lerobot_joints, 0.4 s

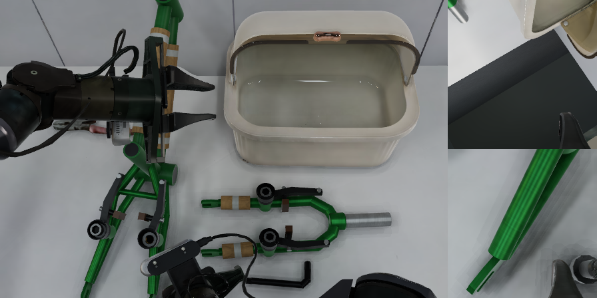R joints 70 130 -71 -74 26 106, 240 104 31, 49 27 -83, 48 -87 0, 36. L joints -9 104 -79 -73 57 -45, 410 61 310, 26 -86 -44, 87 2 50, 33. Camera -13 -8 852, 54 6 -84, 3 -100 -5
{"right_j1.pos": 70.2, "right_j2.pos": 130.2, "right_j3.pos": -71.0, "right_j4.pos": -73.5, "right_j5.pos": 26.2, "right_j6.pos": 105.8, "right_grip.pos": 36, "left_j1.pos": -9.2, "left_j2.pos": 103.8, "left_j3.pos": -78.5, "left_j4.pos": -72.9, "left_j5.pos": 57.1, "left_j6.pos": -45.1, "left_grip.pos": 34}

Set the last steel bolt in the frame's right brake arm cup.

{"right_j1.pos": 70.1, "right_j2.pos": 130.4, "right_j3.pos": -71.8, "right_j4.pos": -73.7, "right_j5.pos": 26.8, "right_j6.pos": 106.0, "right_grip.pos": 0, "left_j1.pos": -9.2, "left_j2.pos": 103.8, "left_j3.pos": -78.5, "left_j4.pos": -72.9, "left_j5.pos": 57.1, "left_j6.pos": -45.1, "left_grip.pos": 34}
